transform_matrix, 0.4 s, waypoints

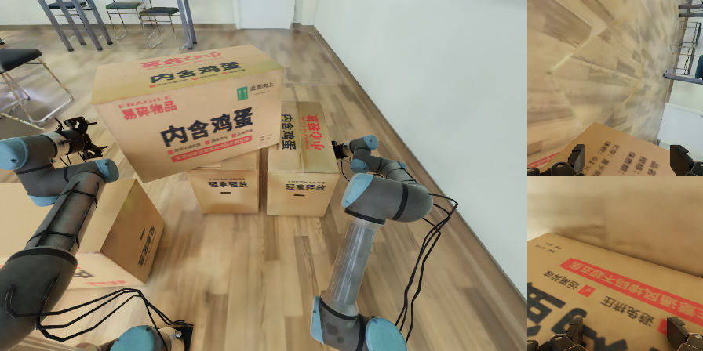R 871 -372 137, 45 54 -71, -86 6 -50, 88. L 637 616 485, 89 -5 -46, 45 21 87, 87. Camera -46 -5 973, 68 -2 -73, -3 -100 0
right matrix: 0.227 -0.863 0.452 0.871 -0.840 0.062 0.540 -0.372 -0.494 -0.502 -0.710 0.137; gripper: 0.088
left matrix: -0.055 0.455 0.889 0.637 0.977 0.207 -0.045 0.616 -0.204 0.866 -0.456 0.485; gripper: 0.087

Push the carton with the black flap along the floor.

right matrix: 0.246 -0.864 0.440 0.889 -0.834 0.042 0.550 -0.342 -0.494 -0.502 -0.710 0.137
left matrix: -0.056 0.455 0.889 0.637 0.977 0.207 -0.045 0.616 -0.205 0.866 -0.456 0.485
